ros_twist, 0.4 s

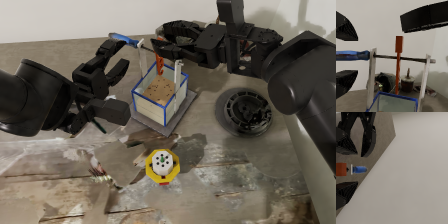R 616 146 316, 36 90 -27, 93 -37 0, 49. L 609 250 251, 94 -30 -17, -20 -6 -98, 53. Camera 150 59 777, 50 8 -86, 15 -99 0

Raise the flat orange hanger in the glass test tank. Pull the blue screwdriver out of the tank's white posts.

right_twist: {linear: {x: 0.001, y: 0.004, z: -0.022}, angular: {x: 0.02, y: 0.01, z: -0.02}}
right_gripper: {position: 0.048}
left_twist: {linear: {x: 0.032, y: -0.012, z: -0.005}, angular: {x: 0.00, y: 0.00, z: 0.00}}
left_gripper: {position: 0.052}
